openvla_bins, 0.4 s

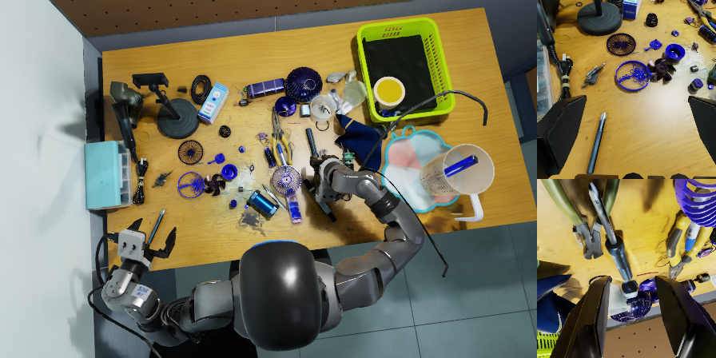R 138 -54 887, -21 -34 92, -98 0 -22, 34. L -266 113 761, 22 -69 69, 97 23 -8, 82. Camera 941, 0 -16 -99

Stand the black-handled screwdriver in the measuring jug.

128 131 141 125 136 106 107 128 128 128 128 128 128 255
